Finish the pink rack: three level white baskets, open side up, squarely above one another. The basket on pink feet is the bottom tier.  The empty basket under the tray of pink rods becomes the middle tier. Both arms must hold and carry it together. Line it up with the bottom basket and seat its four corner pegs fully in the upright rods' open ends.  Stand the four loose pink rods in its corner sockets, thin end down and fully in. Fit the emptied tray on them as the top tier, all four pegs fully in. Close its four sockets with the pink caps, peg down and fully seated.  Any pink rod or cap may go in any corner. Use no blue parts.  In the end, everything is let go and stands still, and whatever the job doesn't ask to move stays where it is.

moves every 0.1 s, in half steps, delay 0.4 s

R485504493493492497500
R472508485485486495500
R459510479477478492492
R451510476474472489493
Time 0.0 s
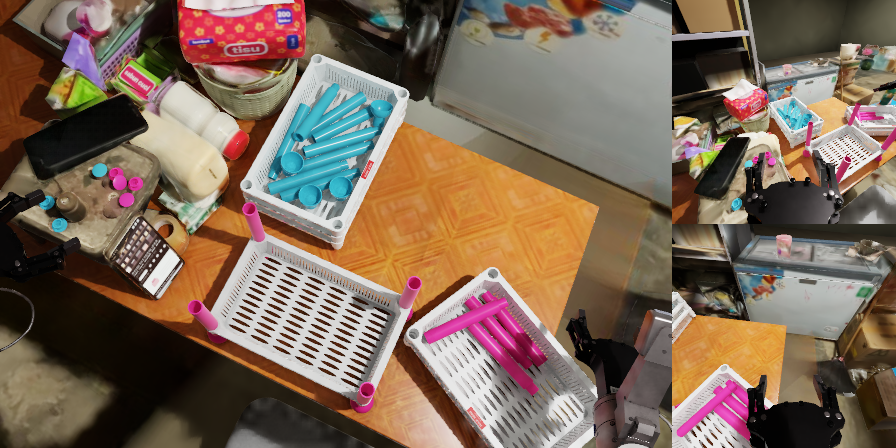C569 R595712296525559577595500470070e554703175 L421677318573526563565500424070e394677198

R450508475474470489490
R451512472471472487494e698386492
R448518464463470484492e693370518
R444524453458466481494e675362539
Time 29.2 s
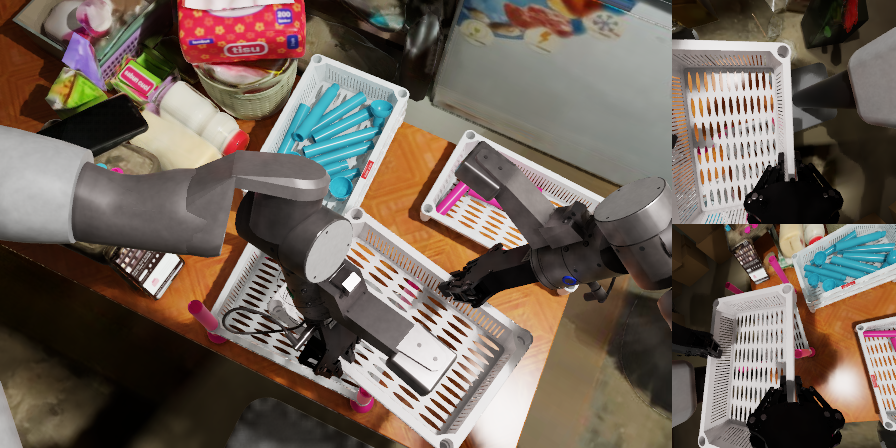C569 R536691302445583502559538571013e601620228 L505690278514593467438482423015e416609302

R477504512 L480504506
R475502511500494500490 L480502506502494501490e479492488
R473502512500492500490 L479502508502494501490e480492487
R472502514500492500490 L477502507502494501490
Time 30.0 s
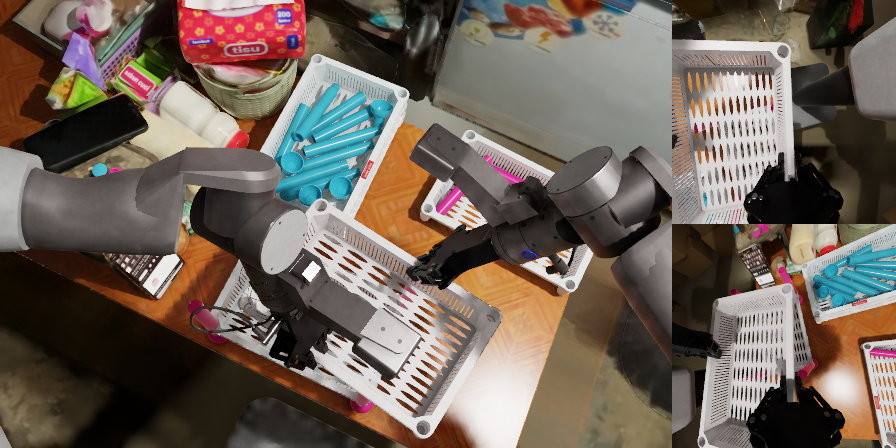C569 R527690307445583498554537576013e594619236 L497690280517593469444483419015e406609298

R471504511500492500490 L476504505502494501490
R473504512500492500490 L477504507500494500490
R476504509498494499490 L480504506500494500490
R476508509498494499490 L482506505499494502490e484494486
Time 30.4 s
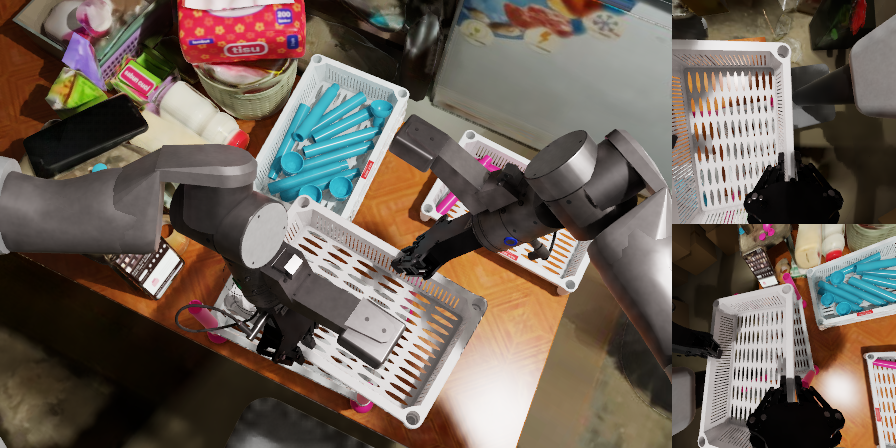C569 R522691309445583495550538578013e590619241 L493690281518593469448483417015e402610296

R478510510500494500490 L482508505501494503490e488494488
R478510510500494500490 L482508505502494501490
R479510508498494499490 L485508504500494500490
R483508508 L487508505
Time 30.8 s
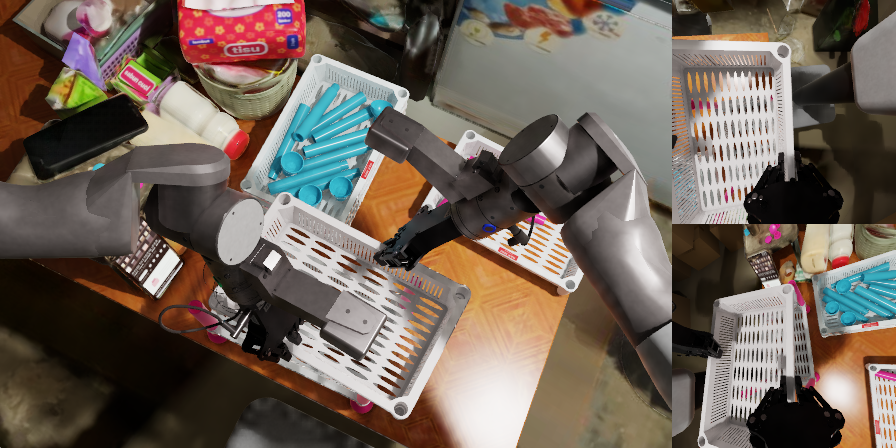C569 R517691312445583493547538580013e585620245 L489690283520593470451483414015e397612293

R486508507500496500490 L487506505500496500490
R487508505 L488506501
R488510503500496500490 L490508502501496503490
R489510504 L492508503e498494495
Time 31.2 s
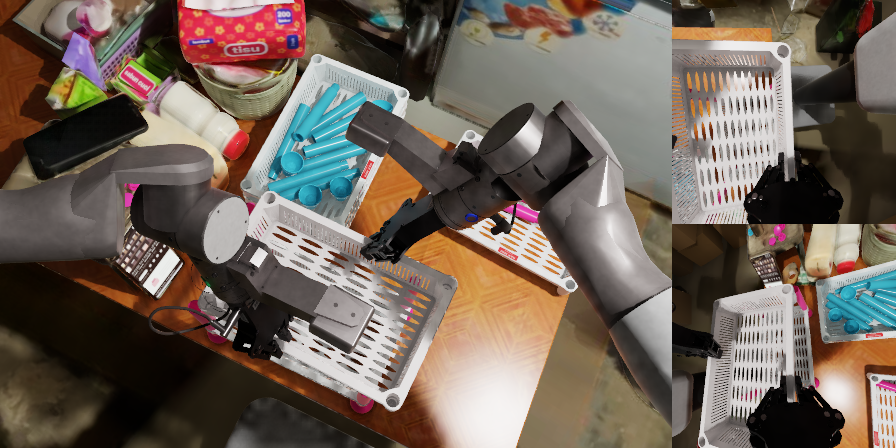C569 R513692314446583491544538582013e581620248 L487691283521593471455483413015e394612291

R490510502498496499490 L492508503
R492510503 L492508503500498500490
R492510503 L493508501
R493510501498498499490 L493508501
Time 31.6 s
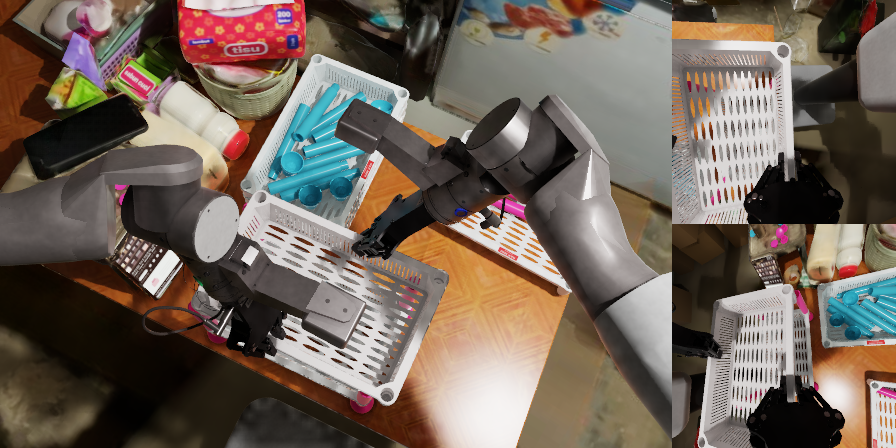C569 R510692315445583490542537583013e578621250 L485692284521593471457483411015e392613290

R493508501500496500490 L495506502500498500490
R492508503 L495506502
R492510503 L492508503
R493510501498498499490 L493508501502498501490
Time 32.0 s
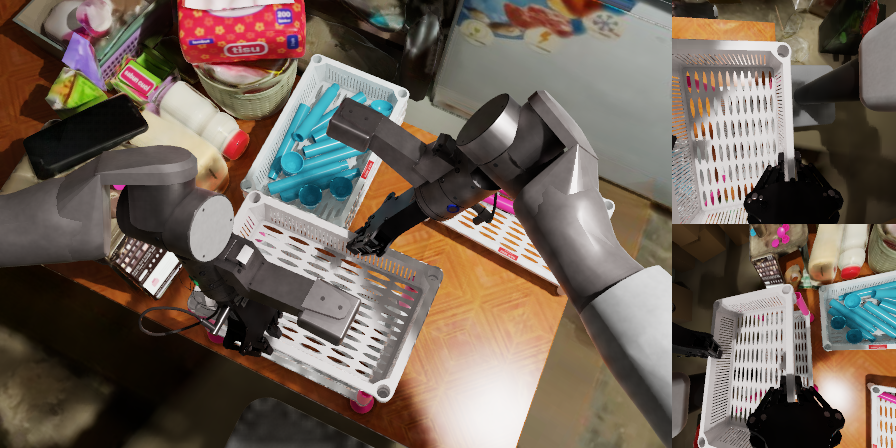C569 R509693316446583489541538583013e576622251 L484693285522593471458482411015e391613289

R493508501 L493506501
R493508501498496499490 L495506502500498500490
R492510503 L495508502
R492510503 L495508502500498500490
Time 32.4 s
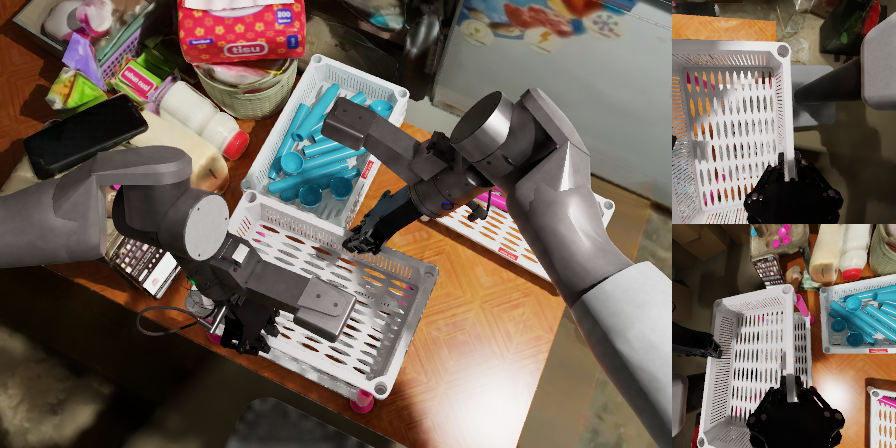C569 R507694317446583488540537584013e574622252 L483694285522593472459483410015e390614289

R496508500 L496506500
R498506499 L496504500
R501504498
R501504498
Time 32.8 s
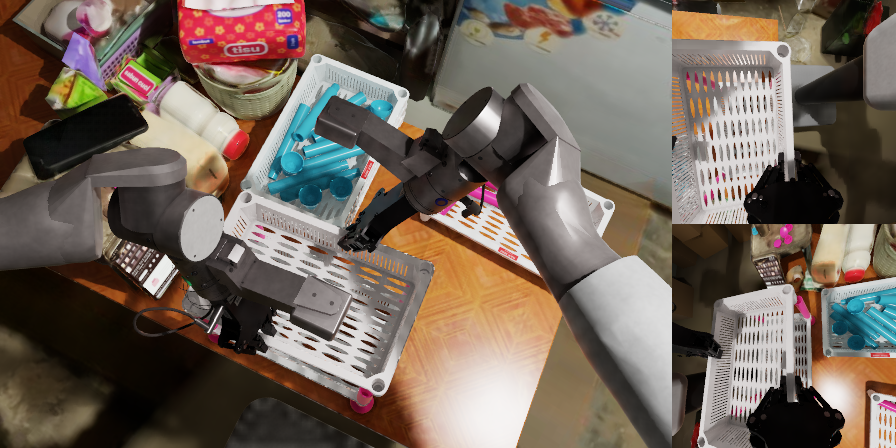C569 R506695318446583487538538584013e572623254 L482694285523593472461483410015e389615288

R501504498
R501504498
R501504498
R501504498
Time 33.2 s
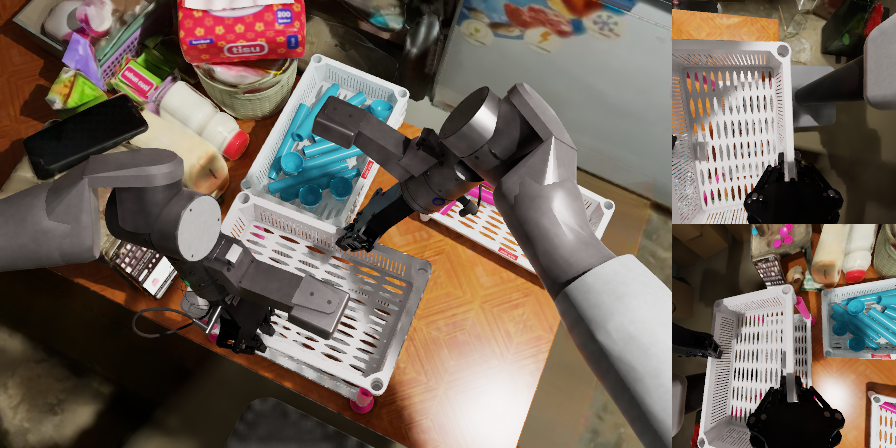C569 R505695318446583487538538584013e571623254 L481695285523593472461483410015e388615288

R501504498
R501504498
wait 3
R499504502501500503490 L498504504503500503490
R498508504505502504490 L496506505504502506490
R498508504504504506490 L496508505504504506490
R499506502502502505490 L496506505503504503490
R498504504502502505490 L496506505503502503490
R498504504505504504490 L496506505505502504490
R499504502 L498506504
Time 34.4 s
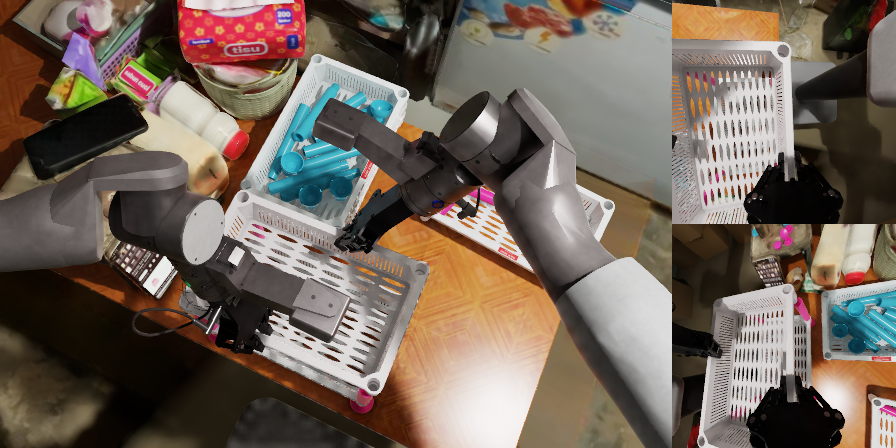C569 R505697318445583488538537585013e572624254 L481696286520594474461483410015e389614288

R500506500 L500508500
R500508500 L503508499
R500508500 L503510499
R500508500 L503510499
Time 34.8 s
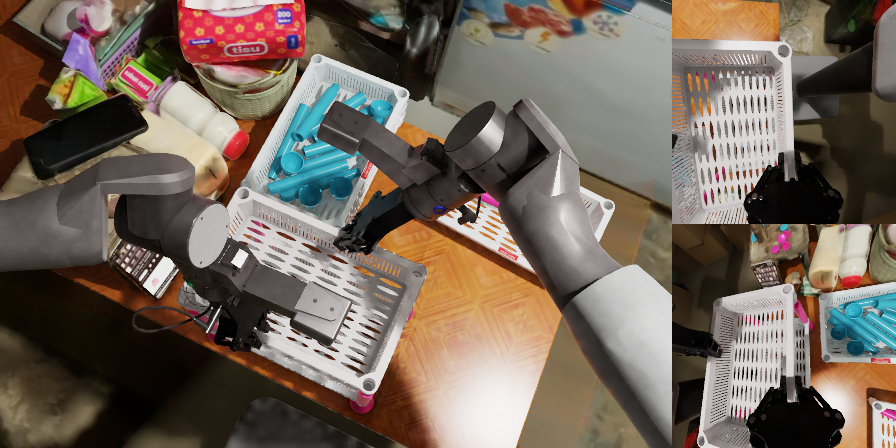C569 R504698318442581491538536585013e574626253 L480697287518595476460484410015e390613289

R500508500 L501510498
R500506500 L500506500
hold
hold
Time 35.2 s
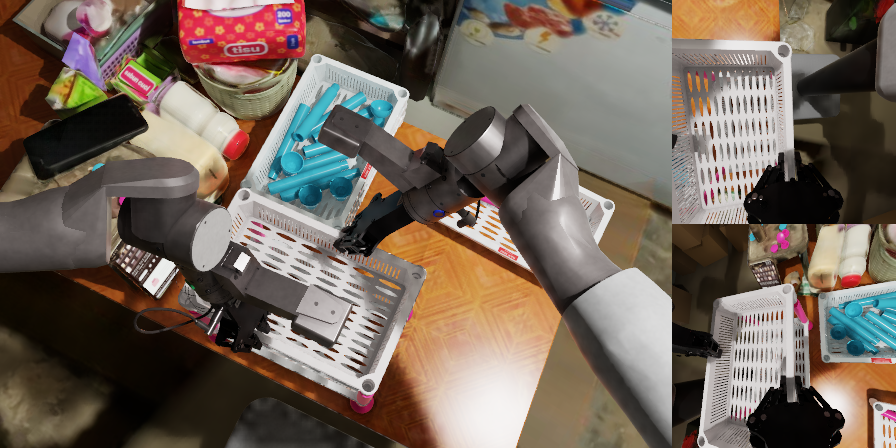C569 R504699318442581492538536585013e575627253 L480699287517596476460485410015e391614289

hold
hold
L503500499
R503500499 L504500500
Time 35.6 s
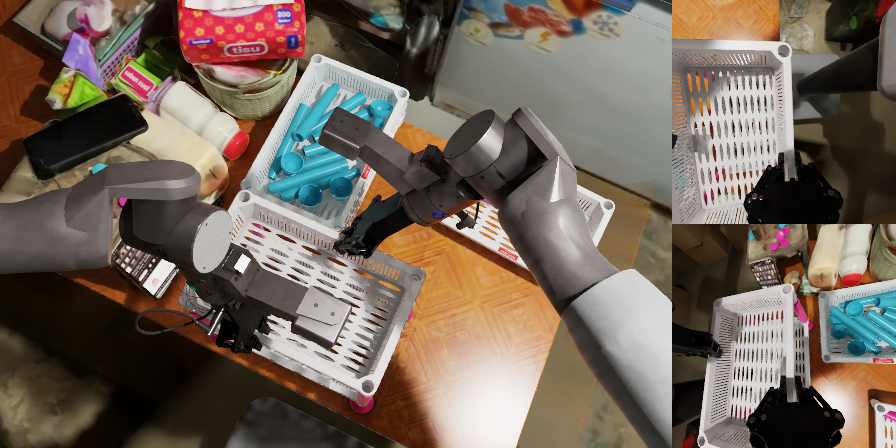C569 R504701318442581492538536585013e575627253 L480700287517596476460485410015e391614290

L503500499
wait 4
R500500500502498501490
L502500501
R500502500 L503502499
R498504499 L501504498
R498504499
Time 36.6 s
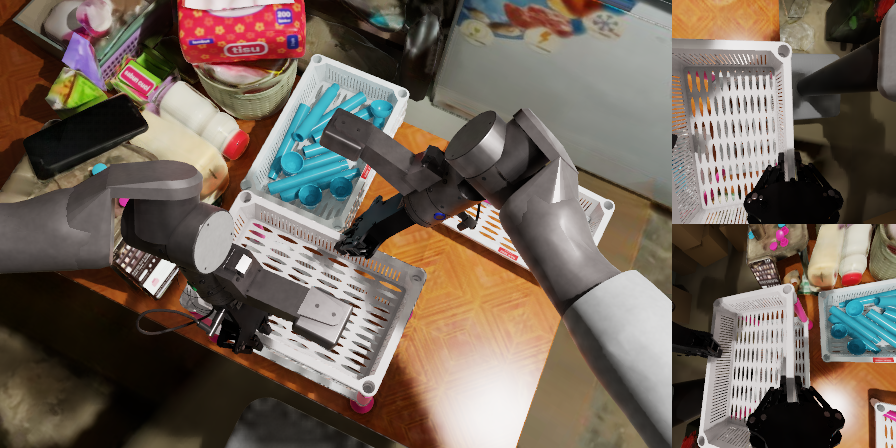C569 R505701318442581492538536585013e575627252 L480700287517596476459485410015e391614290

R498504499 L500504500
R498504499 L500504500
R498506499 L500506500
R499506502 L500506500
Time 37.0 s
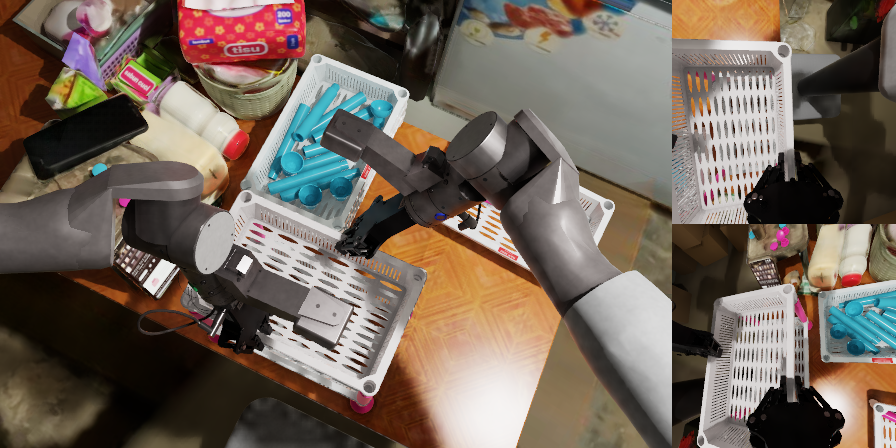C569 R505701318442581492538536585013e575628252 L480700287517596476460485410015e391614290

R497504501 L500504500
hold
hold
hold
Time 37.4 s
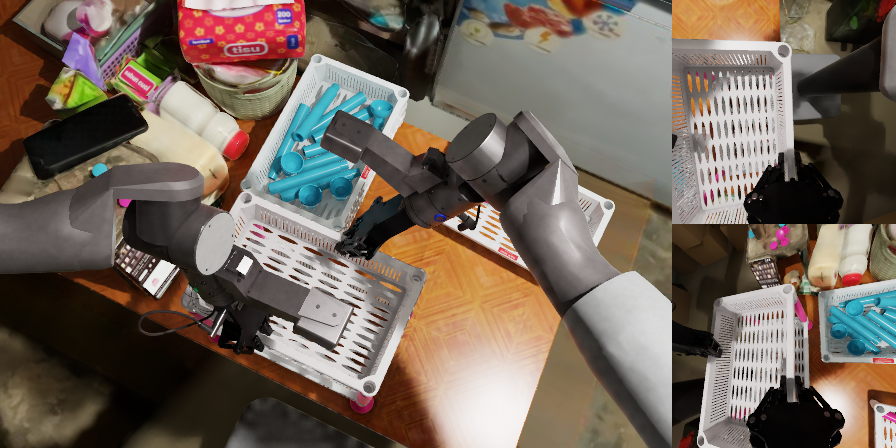C569 R505702318442581492538536585013e575628252 L480701287517596476460485410015e391614290

R498504499 L500504500
R498508499 L500508500
R498510499 L500508500
R498508499 L500506500
R500508500 L500506500
R500508500 L500508500
R500508500 L500508500
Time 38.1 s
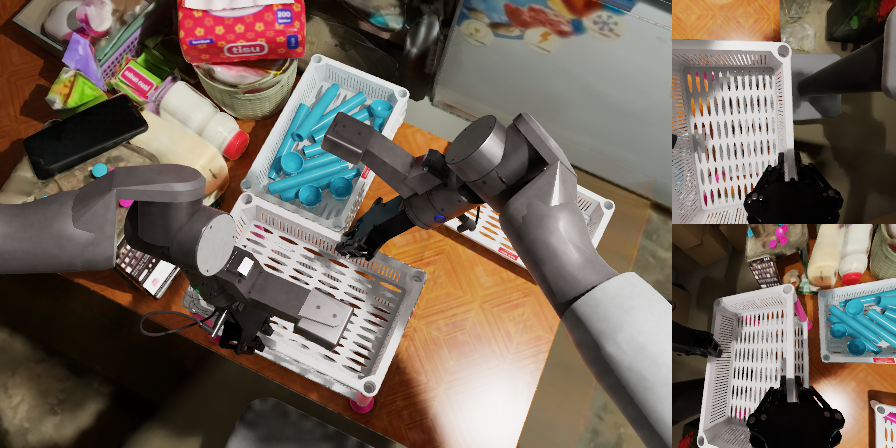C569 R505703318442581492538536585013e575629253 L480702287517596476459485410015e392614290

R498508499 L500508500
R498506499 L500506500
R500506500 L500504500
R500506500 L498504499
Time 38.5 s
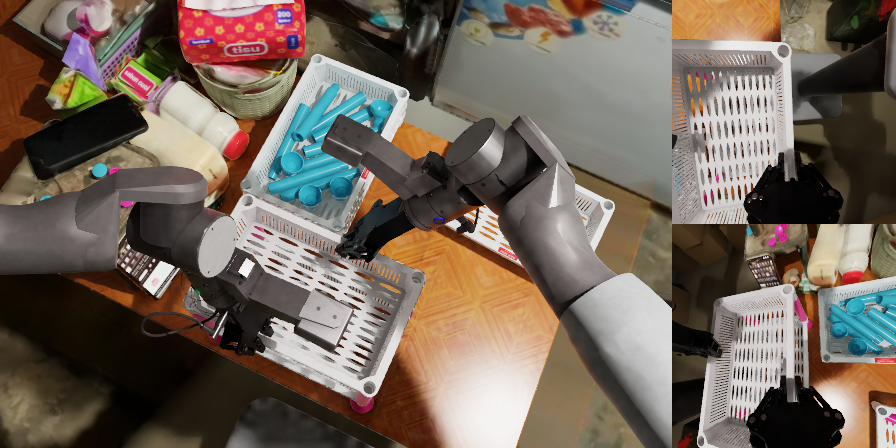C569 R505704318442581492538536585013e575629253 L480703287517595476459485410015e392615291

R498506499 L498504499
R498506499 L497504501
R498506499 L497504501
R498506499 L500504500
R498506499 L498504499
R500506500 L498504499
R500506500 L500504500
R500504500 L500504500
R498504499 L498504499
R499506497 L498504499
R501506498498500499522 L498504499500500500519
R500506500498500499522 L498504499500500500519
R498504499500500500518 L498504499499500502516
R498500499
hold
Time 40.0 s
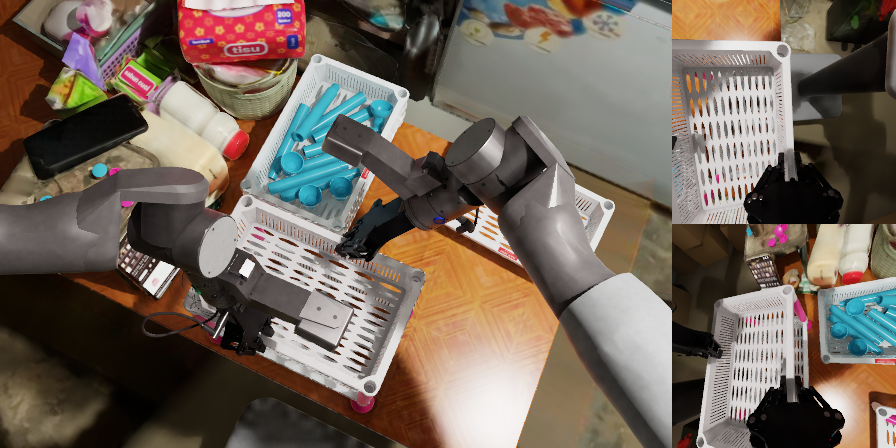C569 R505704319441581492538536585014e575630253 L480704287517595476459485410015e392615291

L503498499
L503496499
R501486498 L502486501
R501474498 L502474501
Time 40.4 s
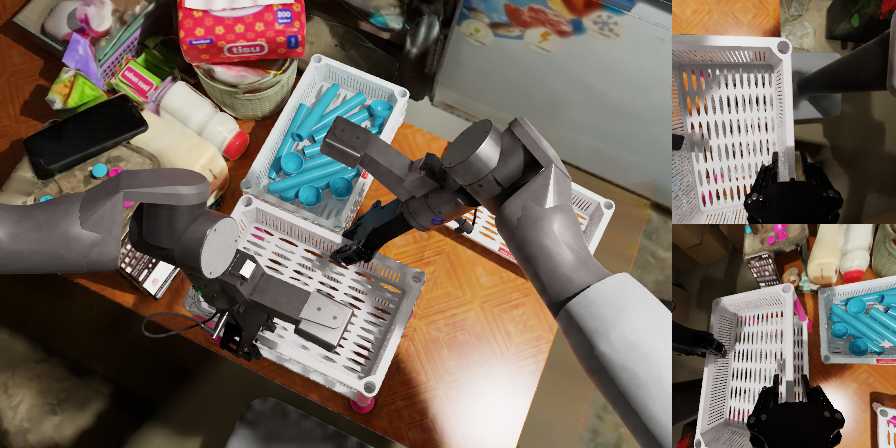C569 R505705318442581492538536585033e574630253 L480705287516596476460484410031e392615291

R500466500 L505466504
R499466502 L505464504
R499474502 L505472504
R499474502 L505474504503498497495
R500470500 L504470502501498498495
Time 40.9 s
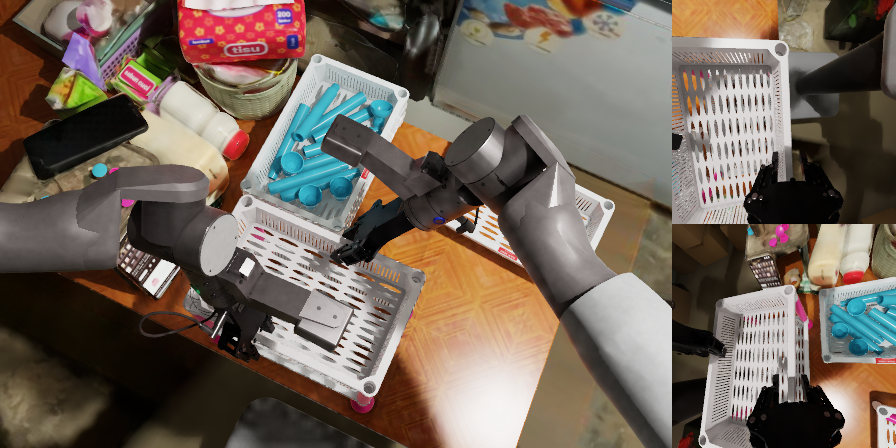C569 R505703318442581492538536585033e575629253 L479702286516596475460483410031e392614291

R500464500 L503466499
R502476501 L503478503
R500490500 L505490504
L503496503
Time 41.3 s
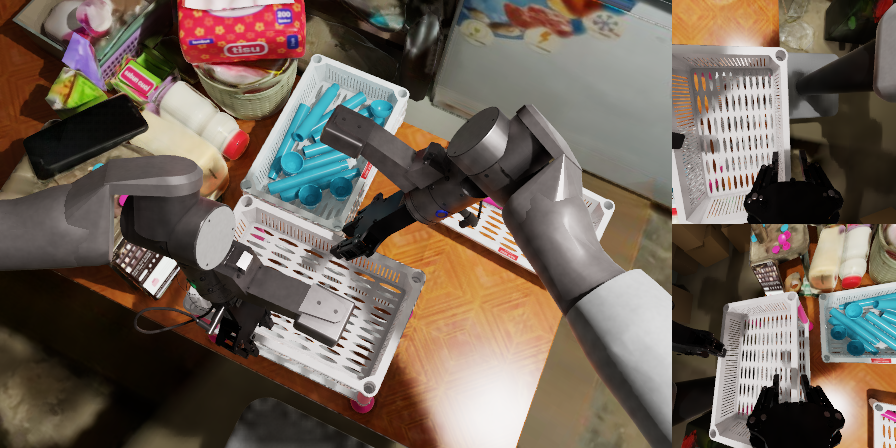C569 R505698318442581492538536585033e575626252 L480697287516596475460483410030e391613290

L502496501
L502496501
L502496501
L502496501
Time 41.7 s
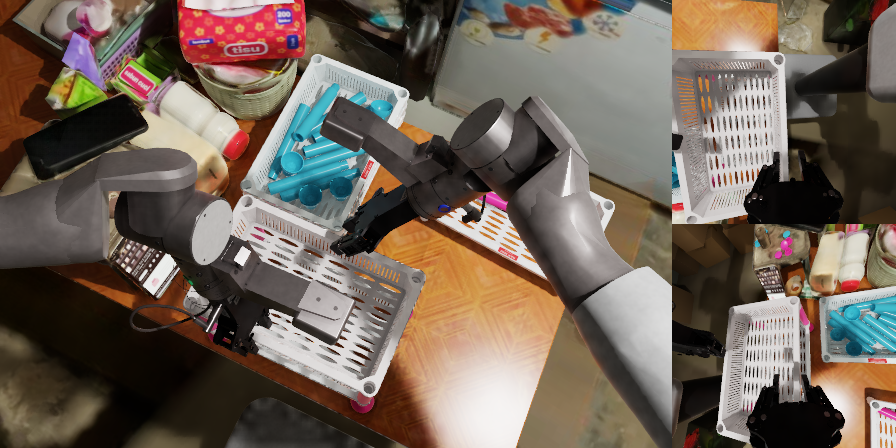C569 R505694318441581492537536585033e576624252 L480694287516596475460483410028e391612289

L502496501
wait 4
L503500499501502498500e498504499
L509502495497504492500e492512499
L517506492494504484500e483526494
L522506490491506476500e474538489
L525506487489506471500e466548483
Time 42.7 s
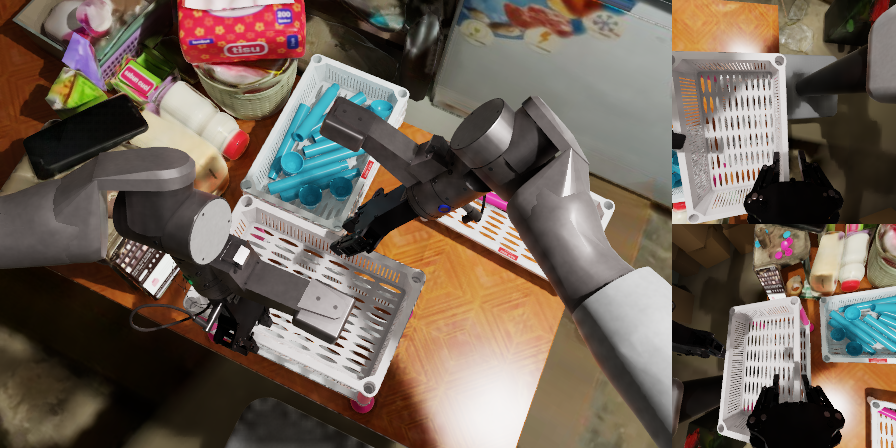C569 R505694318441581492538536585033e576624252 L480693287517596476460484410028e390612288

L524504486487506466500e461556474
L520504489488504462500e455560463
L514502493489502460500e452558450
L503500497492498459500e451554439
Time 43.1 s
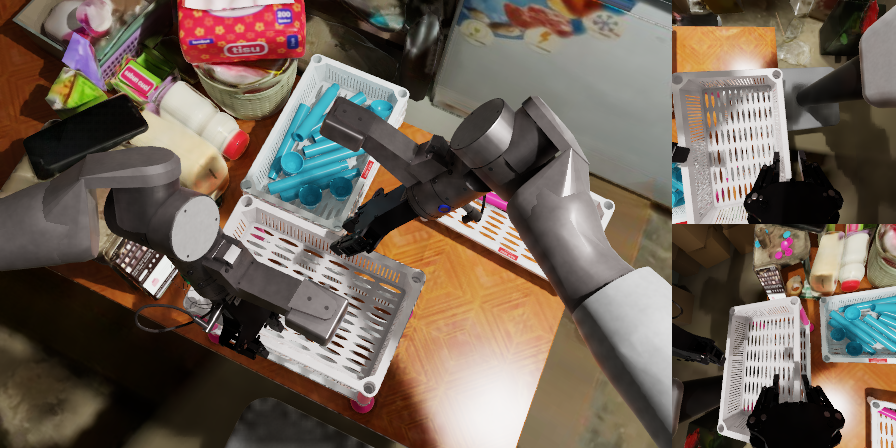C569 R505694318441581492538536585033e576624252 L484694285528591471454486412028e387617287

L492500503495496458500e449546427
L479500504497494462500e453536418
L464504506501492468500e458522411
L452506505504492471500e463510407
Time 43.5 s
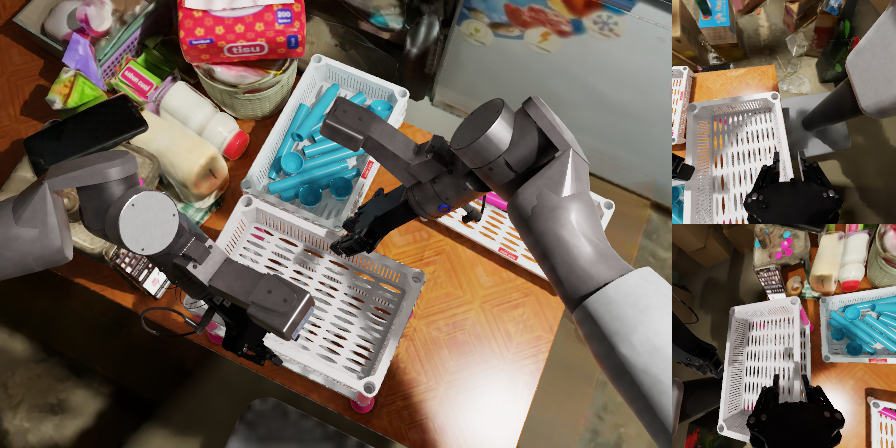C569 R505694318441581492538536585033e576624252 L488693283551578463448494415028e378628279

L443506501507492475500e471496404
L435508499511492481500e476484406
L431510493510492487500e484474412
L432508490510494491500e490468419
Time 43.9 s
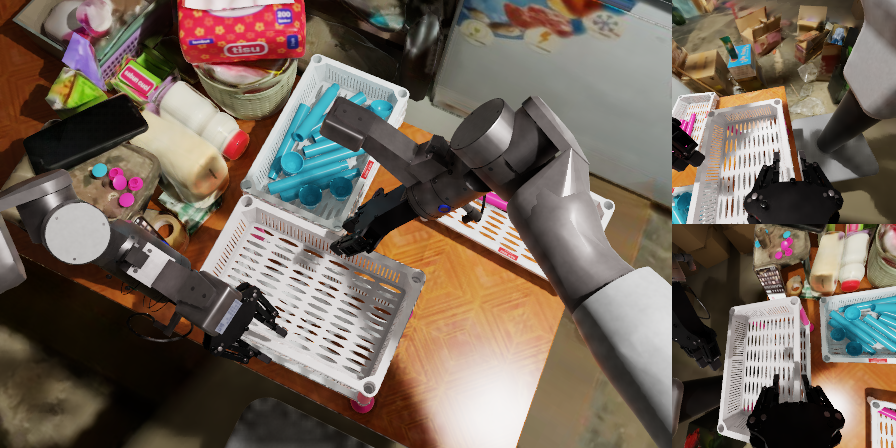C569 R505694318441581492538536585033e576624252 L484692284571561465450509414028e369635262

L436508487509496495500e496464430
L441506485508498497500e500464441
L450506484507498499500e504466451
L462504487506498501500e505472465
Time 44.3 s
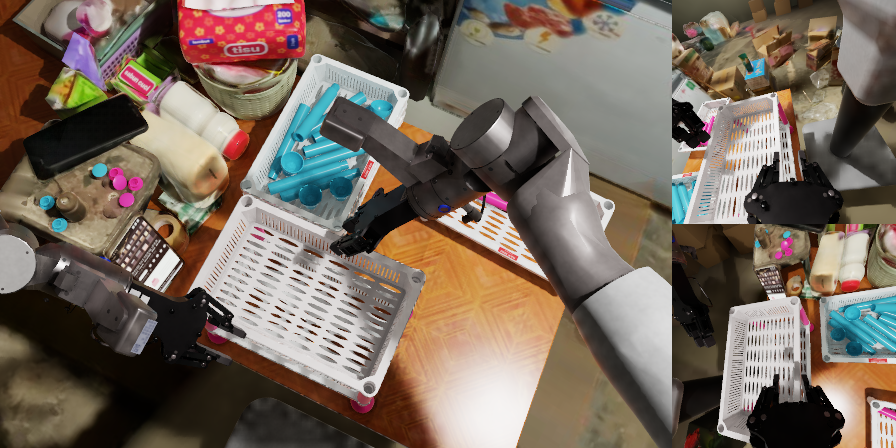C569 R505694318441581492538536585033e576624252 L472692283580553472455522413028e365632245

L477504492e503482479
L491502496e501492492
hold
hold
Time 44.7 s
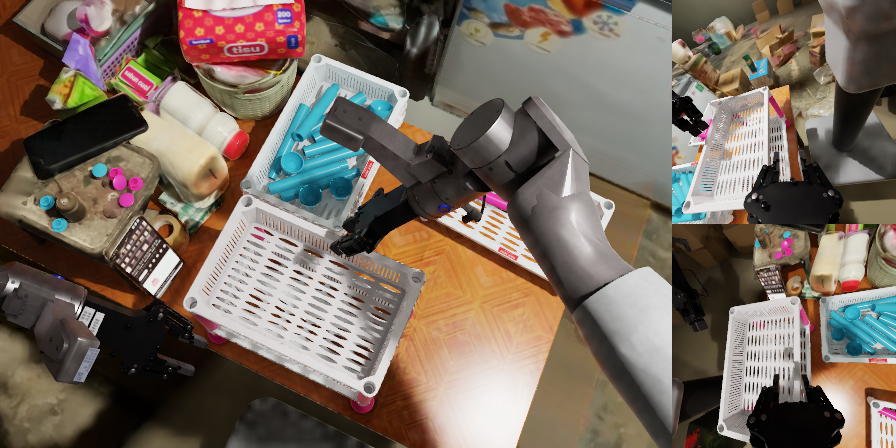C569 R505694318441581492538536585033e576624252 L461693280582552476457529415028e365626234

hold
hold
L500502500e500498500
L502506501501496498500e502494501
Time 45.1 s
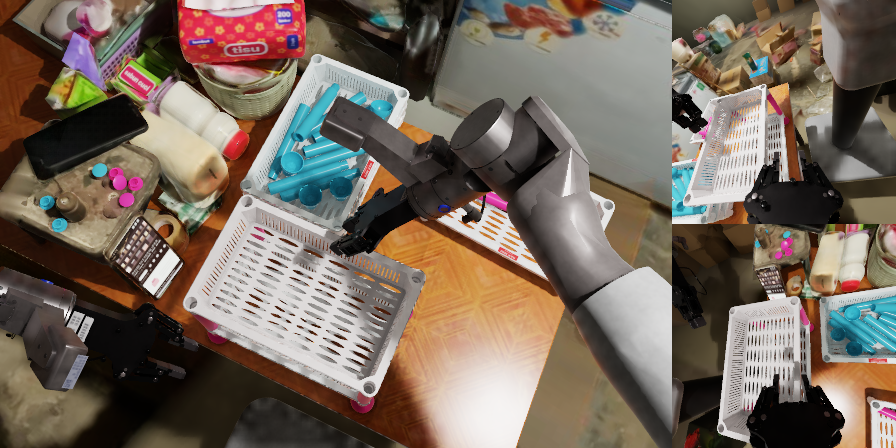C569 R505694318441581492538536585033e576624252 L459693279582553477457530415028e365624232

L505510504500492496500e501490503
L505512504499490493500e502486505
L505516504499488493500e503482508
L503518503498484490500e502478510
L502518501496482489500e504476511
L498520499494478489500e505474513
L495516498493476486500e506472516
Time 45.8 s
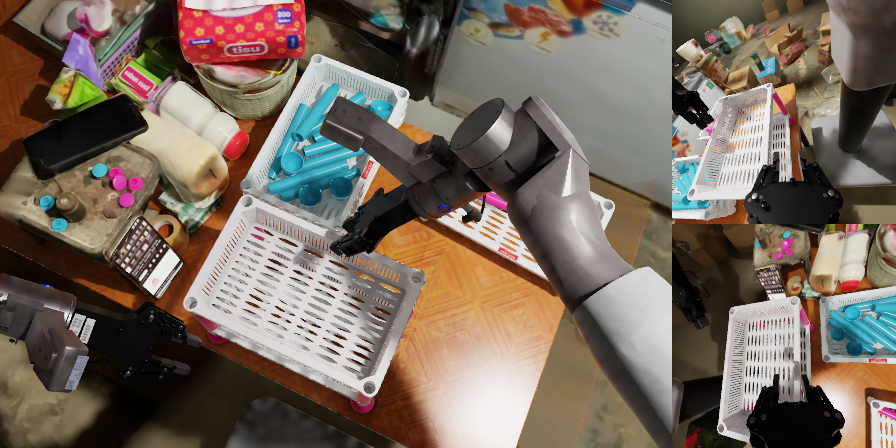C569 R505694318441581492538536585033e576624252 L460694281585550483464532413028e365622232

L489514495493476486500e507472518
L485514495490476487500e508472521
L481510494490474487500e507474523
L475508491490472489500e508474521
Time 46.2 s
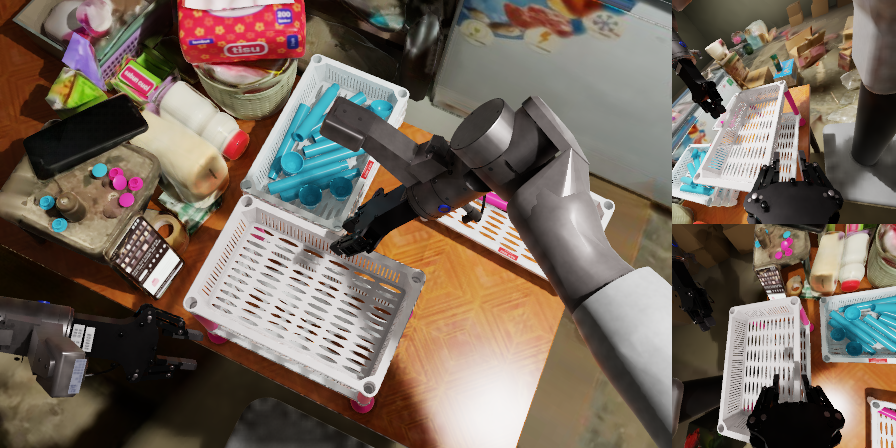C569 R505694318441581492538536585033e576624252 L461697283591542496480535408028e366617234

L471506491488472488500e508474521
L467504492487474490500e508478521
L466504493486474492500e508480521
L466504493488476492500e507484518
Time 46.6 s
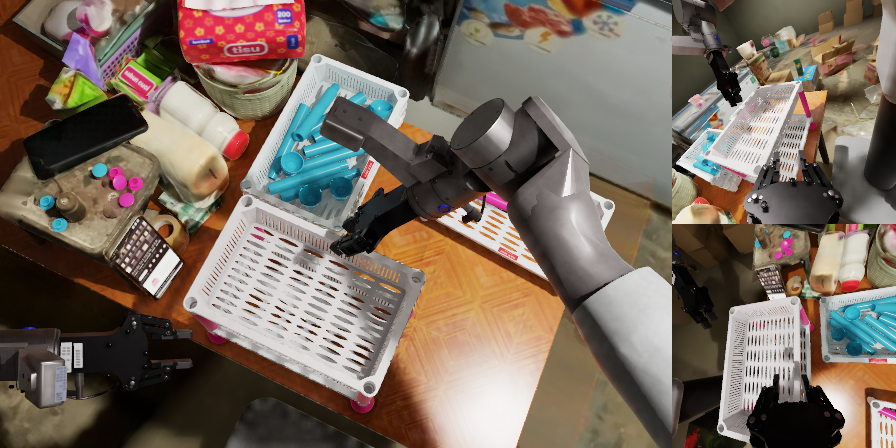C569 R505694318441581492538536585033e576624252 L458697283594532512501532405028e368612238

L468504492490480493500e505488518
L472504494491484496500e506490516
L480504496492488499500e504492511
L487504494494492499500e503496508
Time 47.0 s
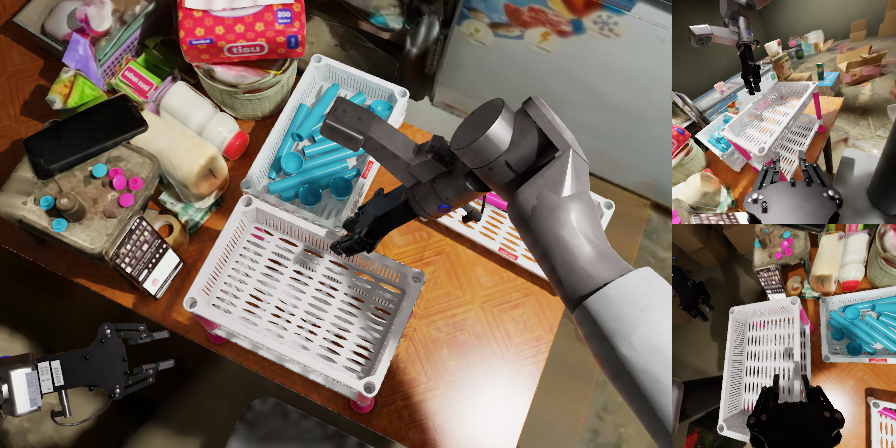C569 R505694318441581492538536585033e576624252 L452697283592526528522525406028e369607242

L495502496e501498503
L497502497
hold
hold
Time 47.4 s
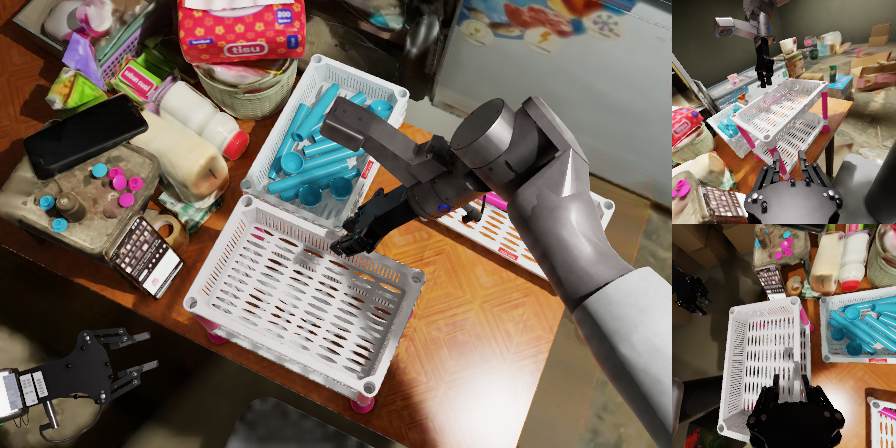C569 R505694318441581492538536585033e576624252 L447697283590525537533519408028e370605244

hold
R527502514501504507500
R552504525505508513500
R571514532508512517500
R571520527509512515500
R569522526507510514500
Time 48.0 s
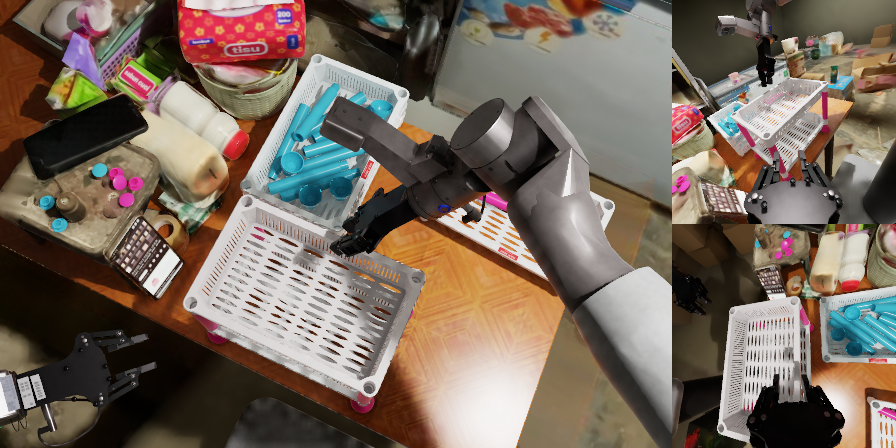C569 R505694318441580492537536586033e576625251 L446697283589525537534518408028e370605244

R565528527509508509500
R565536527513508506500
R563538521513508506500
R562546519513508501500
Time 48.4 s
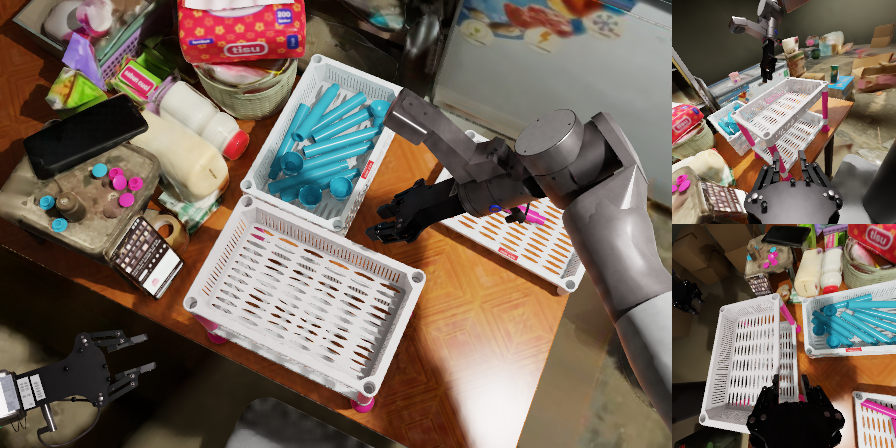C569 R517696324432573501539535585033e583629248 L446697283589525538534518408028e370605244

R557552519515506496500
R552556517516506494500
R550562511517504492500
R547566508516504488500
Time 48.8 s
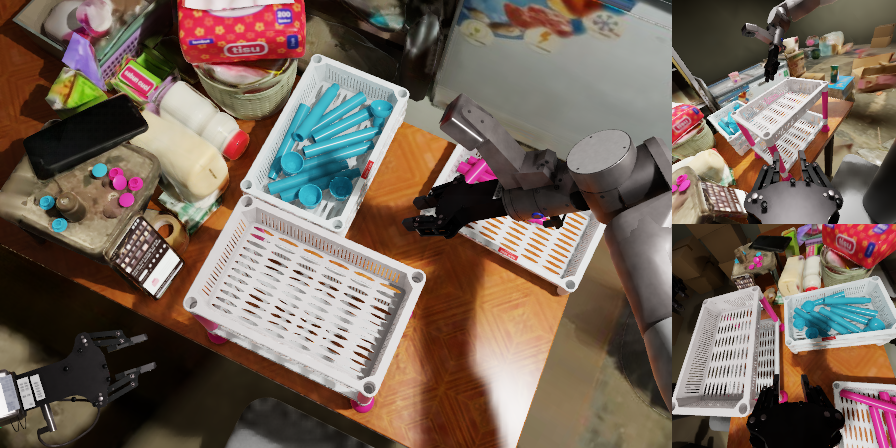C569 R530702330429570511542529586033e587634245 L446697283589525538534518408028e370605244

R543568506515504485500
R540568505517502486500
R538568504516500488500e510538483
R535562500514500489500e507538484
